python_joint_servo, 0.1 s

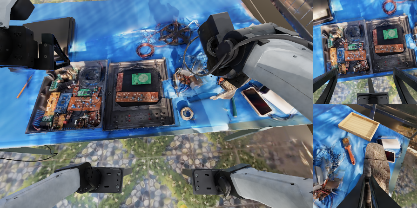R joints 17 86 71 -58 48 59, 333 -257 200, 41 -65 -64, -79 -61 11, 9. L joints 12 76 98 -85 6 12, 272 269 311, 47 -1 -88, -3 -100 -1, 98. Camera 56 0 541, 42 1 -91, 1 -100 -1
right.servo_j([0.303, 1.502, 1.240, -1.009, 0.838, 1.032])
right.gripper.move(0.009)
left.servo_j([0.213, 1.331, 1.718, -1.477, 0.109, 0.216])
left.gripper.move(0.098)

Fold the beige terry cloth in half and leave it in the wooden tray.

right.servo_j([0.161, 1.449, 1.195, -0.787, 0.741, 0.562])
right.gripper.move(0.000)
